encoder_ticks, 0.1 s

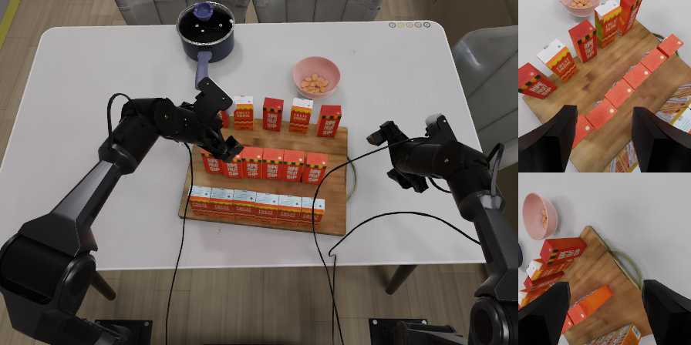R joints -5 83 -57 24 40 35, 359 -264 166, 51 22 -84, -66 -52 -54, 71. L joints -20 100 -85 -24 52 40, 388 68 198, 32 -46 -83, -79 -62 3, 53. Camera -9 -1 863, 43 0 -90, -1 -100 0
1995,2992,1401,2316,2508,2451,71,1815,3189,1078,1780,2642,2503,53

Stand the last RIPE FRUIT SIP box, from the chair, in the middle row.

1995,2992,1401,2316,2508,2451,72,1818,3200,1081,1785,2635,2509,54
